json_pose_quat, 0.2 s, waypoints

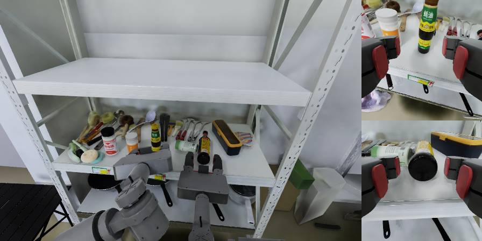R 778 -115 38, 95 -14 -26, -15 -99 -1, 106. L 749 130 106, 87 7 -48, 11 -99 6, 106. Base. Camera 130 0 623, 87 0 -50, 0 -100 1
{"right": {"position": [0.778, -0.115, 0.038], "rotation": [0.042, 0.792, -0.060, 0.606], "gripper": 0.106}, "left": {"position": [0.749, 0.130, 0.106], "rotation": [0.002, -0.858, -0.060, -0.510], "gripper": 0.106}, "base": [0.000, 0.000, 0.000]}

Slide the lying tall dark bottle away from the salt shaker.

{"right": {"position": [0.780, -0.115, 0.037], "rotation": [0.040, 0.793, -0.060, 0.606], "gripper": 0.066}, "left": {"position": [0.749, 0.130, 0.107]}}
